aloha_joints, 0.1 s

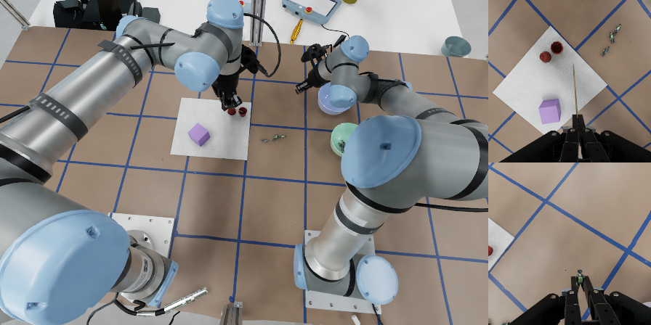R joints 86 -63 98 -138 -72 -38, 681 -202 93, 22 30 -93, 60 -79 -11, 13. L joints -109 -101 -90 -83 92 25, 476 78 244, -6 6 -100, -70 -72 0, 2. Camera 60 -9 883, 33 2 -94, 8 -100 1
[-1.906, -1.755, -1.576, -1.449, 1.608, 0.437, 0.02, 1.501, -1.097, 1.710, -2.412, -1.248, -0.663, 0.15]

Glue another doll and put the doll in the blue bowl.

[-1.906, -1.755, -1.576, -1.449, 1.608, 0.437, 0.00, 1.428, -1.090, 1.512, -2.074, -1.471, -0.570, 0.00]
